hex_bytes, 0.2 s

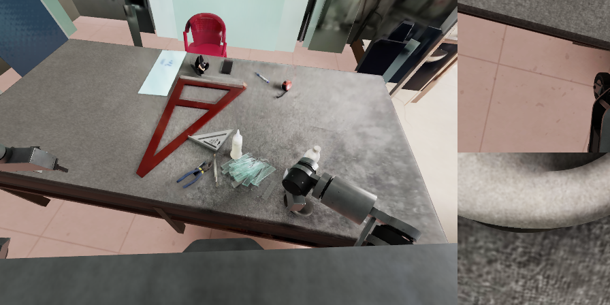R 265 820 304, 4 100 0, 0 0 -100, 70. L -576 583 312, -1 97 24, 100 0 4, 78. Base. Camera 849, 1 83 55, 100 -2 0

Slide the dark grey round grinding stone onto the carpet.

7D880983B7DA8178271B2800800800800800800010800800800
